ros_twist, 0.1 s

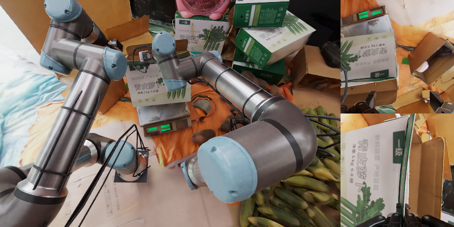R 450 82 474, 57 14 -81, 79 17 59, 4. L 372 282 593, 44 0 -90, 1 100 1, 88. Camera -198 5 1128, 47 3 -88, 1 -100 -2

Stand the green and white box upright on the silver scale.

right_twist: {linear: {x: 0.000, y: 0.002, z: -0.011}, angular: {x: 0.00, y: 0.00, z: 0.00}}
right_gripper: {position: 0.000}
left_twist: {linear: {x: 0.000, y: 0.000, z: 0.000}, angular: {x: 0.00, y: 0.00, z: 0.00}}
left_gripper: {position: 0.088}
